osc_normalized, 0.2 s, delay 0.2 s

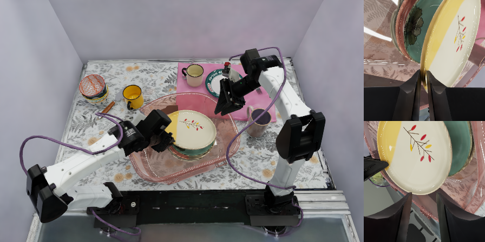R 300 -106 217, -5 70 -72, 20 -70 -69, 34. L 194 79 178, 51 -23 -83, 61 -58 54, 7. Camera -186 20 958, 51 2 -86, 0 -100 -2

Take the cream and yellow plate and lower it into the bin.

[0.009, -0.057, 0.062, 0.000, 0.000, 0.000, 0.25, -0.002, 0.000, -0.003, -0.003, -0.003, 0.000, 1.00]
